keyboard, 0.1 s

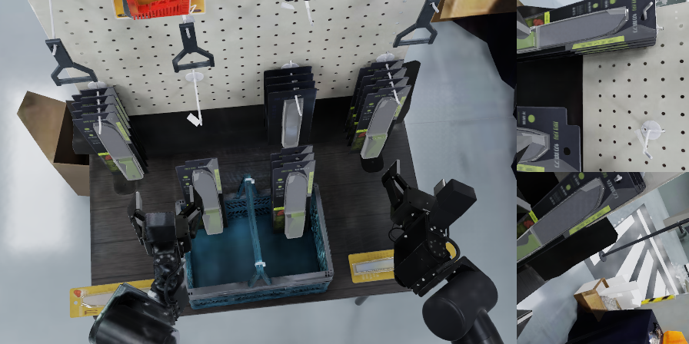R 294 1115 418, 15 41 90, 91 31 -29, 90. L -172 1122 384, -13 28 95, 99 0 13, 91. Camera 1412, 0 94 35, 100 0 0

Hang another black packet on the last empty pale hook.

R> d3 f1 s3 e1 j1 L> d8 f2 w1 k1 x1
